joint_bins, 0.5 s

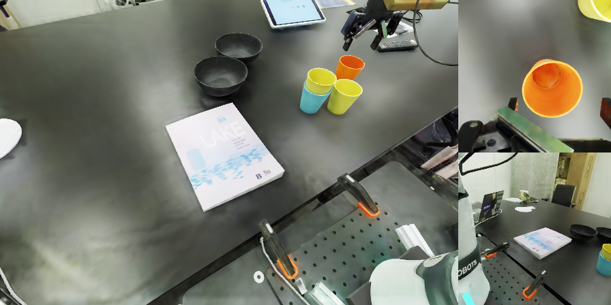R joints -28 34 -10 -102 8 136 -23, 525 -397 126, 0 0 -100, 34 94 0, 88. Camera 139 273 483, 50 -30 -81, -47 -88 3

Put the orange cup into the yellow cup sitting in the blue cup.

128 128 128 127 128 128 128 255
